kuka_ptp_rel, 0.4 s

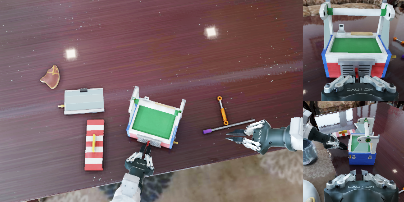R joints -8 2 -49 107 54 -3 -38, 399 -234 178, 33 69 -64, 90 -44 0, 12. L joints 3 -52 85 -105 -70 -15 -50, 455 -2 37, 77 -41 -50, -46 -89 1, 7. Camera 183 38 1148, 35 -7 -93, -19 -98 0

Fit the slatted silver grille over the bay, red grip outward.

R: GRIP(12.5)
L: PTP_REL {A1 0.07, A2 -0.17, A3 0.04, A4 0.07, A5 0.23, A6 0.16, A7 -0.41}
L: GRIP(22.0)
